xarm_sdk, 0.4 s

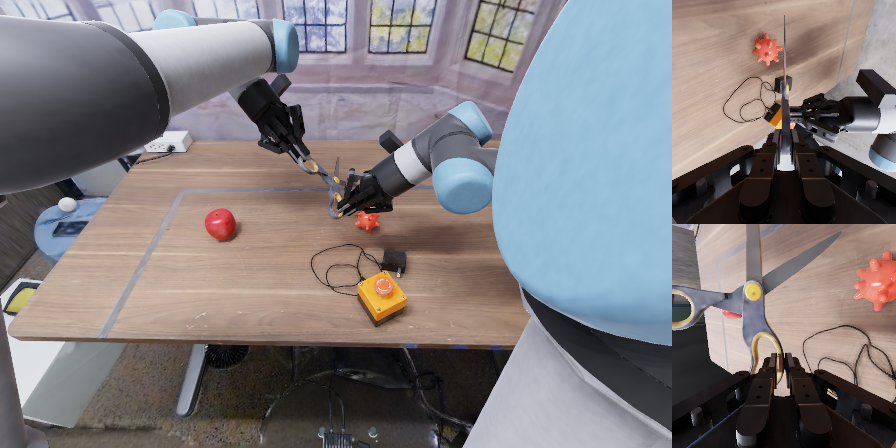R 526 -1 160, 6 71 -71, -2 -71 -71, 9. L 602 97 244, -47 -60 -65, -6 -71 71, 10. Camera 41 8 630, 68 2 -73, 1 -100 -2
right.set_servo_cartesian([526.2, -1.4, 159.7, -134.9, -1.4, -3.4])
right.set_gripper_position(91)
left.set_servo_cartesian([602.5, 96.5, 244.3, 132.5, 16.9, -22.6])
left.set_gripper_position(99)

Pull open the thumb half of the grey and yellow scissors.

right.set_servo_cartesian([526.1, -1.7, 159.5, -134.9, -1.4, -3.4])
right.set_gripper_position(1)
left.set_servo_cartesian([602.4, 97.2, 244.4, 132.4, 17.0, -22.8])
left.set_gripper_position(497)
